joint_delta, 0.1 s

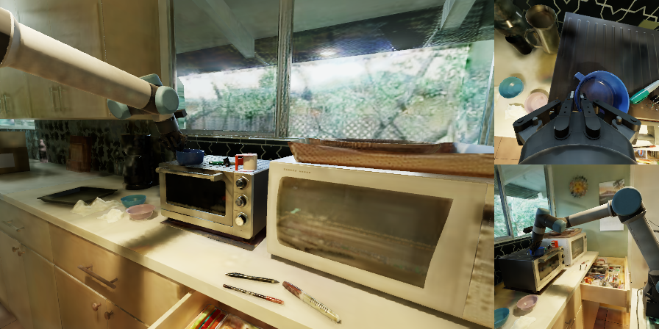R joints -180 -63 75 -127 -92 -10, 773 126 285, 43 -3 -90, 14 -99 10, 11. Camera 119 -543 394, 86 48 -16, 48 -87 2

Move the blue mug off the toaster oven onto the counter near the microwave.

R500492478525500500490
